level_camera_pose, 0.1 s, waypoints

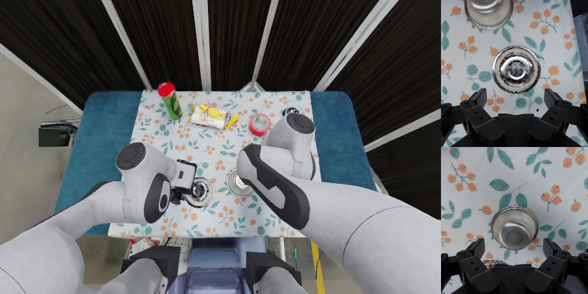R 141 715 172, -15 98 -11, 58 0 -81, 85. L -115 714 115, 22 98 -4, -18 0 -98, 85. Camera 846, 1 94 35, 100 -2 0
R535679293485598489558500419085 L471678279522598496482500402085

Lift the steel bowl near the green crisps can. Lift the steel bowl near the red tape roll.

R536681293485598489558500419085 L470681278520598496482500402085
